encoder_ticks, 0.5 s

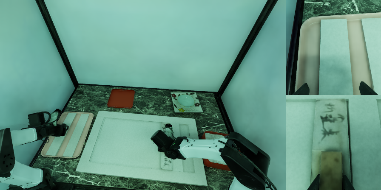R joints 58 104 53 -16 32 50, 280 -143 37, 62 -2 -79, -3 -100 0, 29. L joints 24 83 29 2 15 20, 319 490 43, 65 -1 -76, -2 -100 -1, 72. Camera -111 -31 817, 69 5 -72, 8 -100 1
2707,3228,2654,1863,2410,2622,29,2317,2993,2380,2075,2224,2271,72

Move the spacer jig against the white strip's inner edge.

2708,3231,2637,1888,2422,2627,18,2318,3027,2350,2123,2223,2271,72
